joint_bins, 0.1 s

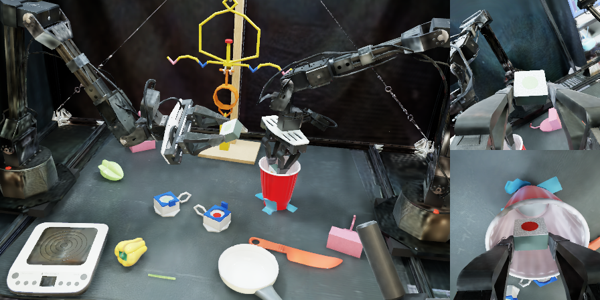R joints -15 2 25 1 61 136, 80 -131 99, 0 2 -100, -87 -50 -1, 36. L joints -1 9 48 12 -74 20, -45 -11 251, -21 -94 27, -90 8 -43, 37. Camera -808 -98 618, 88 9 -47, 12 -99 4

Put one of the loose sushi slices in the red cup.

128 129 129 128 126 128 0 128 128 128 128 128 128 137
